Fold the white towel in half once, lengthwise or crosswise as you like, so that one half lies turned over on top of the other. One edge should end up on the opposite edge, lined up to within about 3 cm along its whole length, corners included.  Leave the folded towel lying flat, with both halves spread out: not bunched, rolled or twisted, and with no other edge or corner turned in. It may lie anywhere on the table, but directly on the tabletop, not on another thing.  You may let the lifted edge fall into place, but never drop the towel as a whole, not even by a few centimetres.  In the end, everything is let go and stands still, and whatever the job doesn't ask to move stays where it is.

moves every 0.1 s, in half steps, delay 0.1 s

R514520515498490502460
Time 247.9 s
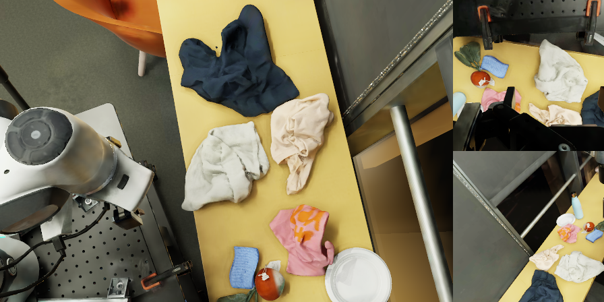C580 R453716270511599491470512595089e345612224

R527540529495478503460
R553580556492458509460
R576612578488442512464
R593634595485432518473
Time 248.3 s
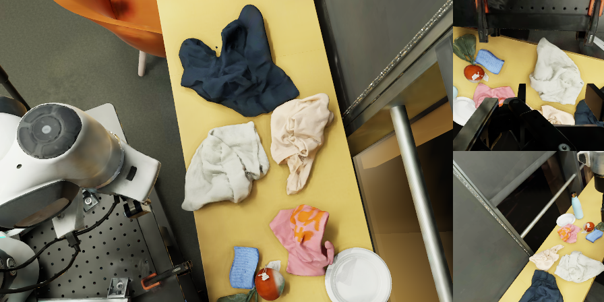C580 R456724275512599491456514589058e356610228

R603646607484428520483
R610650613484426522492
R614652615486426522500
R616652616486426520500
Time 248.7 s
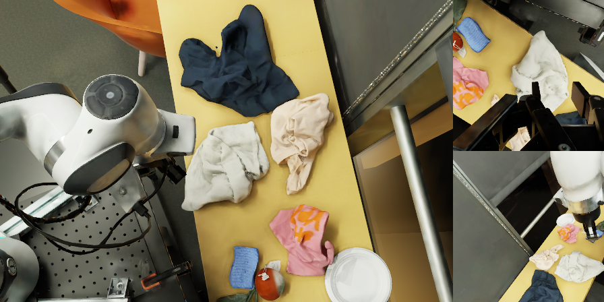C580 R468743288508599486426515566040e385609241

R616652616487426518500
R616650616487426518500
R616650616487426518500
R616650616487426516500
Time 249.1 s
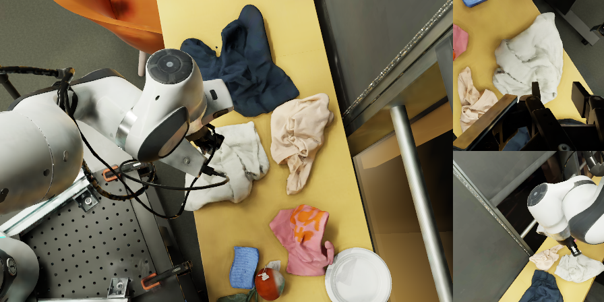C580 R482764303506598482406511533040e413621254

R617648612485426516500
R617648610483426515500
R617646610483426515500
R610634600483434513500
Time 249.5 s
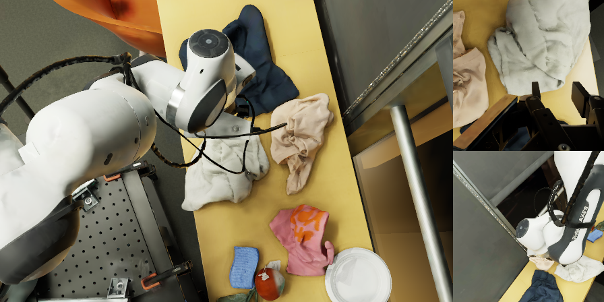C580 R495785317505597478400505496040e431642265

R602620591486442512500
R585596574488454508500
R573574559491464507500
R554542540493476503500
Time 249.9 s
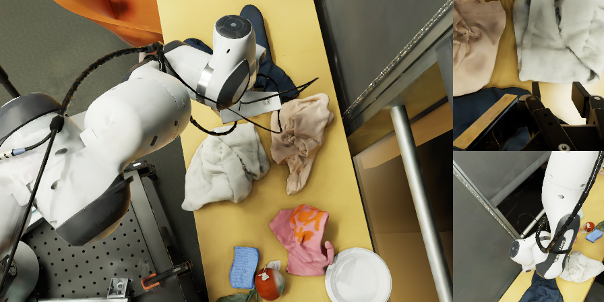C580 R505801327506596474405498470040e439662273

R540520525496486501500
R528504515498492502500
R521494508
R515492507
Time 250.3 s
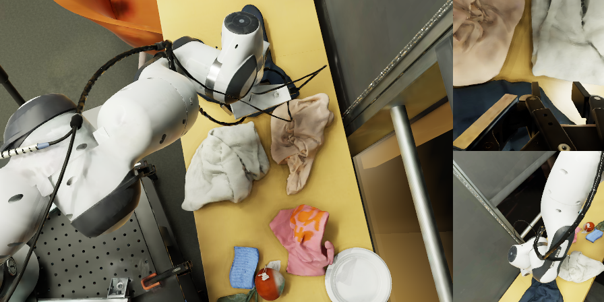C580 R508804330507596474406497465040e440670275

R511494504
R510496504
R508496503
R508496503
R508496503
R510496504
R510496502
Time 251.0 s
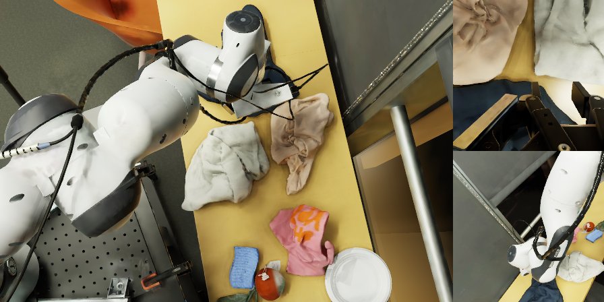C580 R509804330507596474406497465040e440670275

R508496503
R506498501
R506498501
R506498501
R506498501
R506498501
R506498501
R506498501
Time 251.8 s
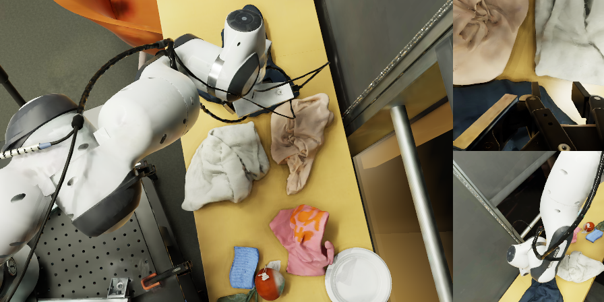C580 R509804330507596474407497464040e440671276

R504498501
hold
hold
hold
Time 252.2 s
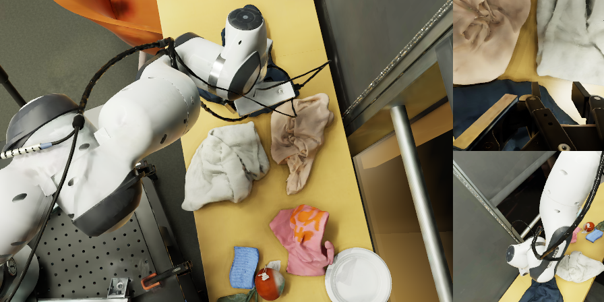C580 R510803331507596473407496464040e440671276

hold
R507526493500500500486
R515554486500500500486
R524586478500500500489
